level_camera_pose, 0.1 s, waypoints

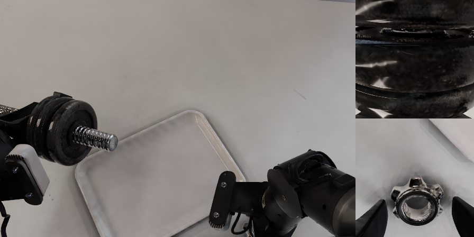R 139 628 142, 0 100 -1, 30 1 95, 64. L -208 497 275, 42 29 86, 11 92 -37, 23. Camera 647, 0 88 48, 100 0 0
R535657286500600499530501595064 L448624319542529586511592463023

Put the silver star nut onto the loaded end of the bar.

R534658285500600499529501596063 L449619319544520587516594470000
